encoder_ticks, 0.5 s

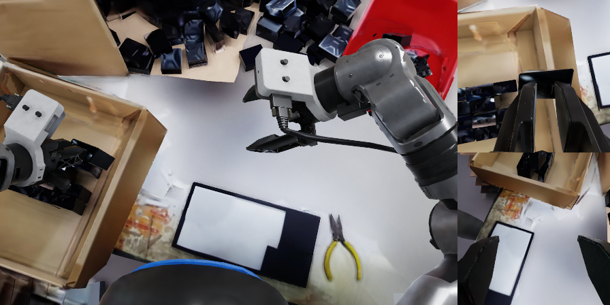R joints -86 -57 49 9 48 35 72, 299 -31 283, -9 76 -65, 100 9 -3, 66. L joints -33 95 -9 -11 -89 65 -9, 278 225 201, 47 -33 -82, -44 -89 11, 14. Camera 91 -8 753, 33 1 -94, 4 -100 0
1067,1403,2608,2156,2597,2441,2870,66,1672,3127,1941,1924,1031,2792,1944,14

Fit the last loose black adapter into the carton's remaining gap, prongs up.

1065,1398,2618,2157,2608,2437,2865,67,1581,3103,1884,1963,981,2915,2098,0
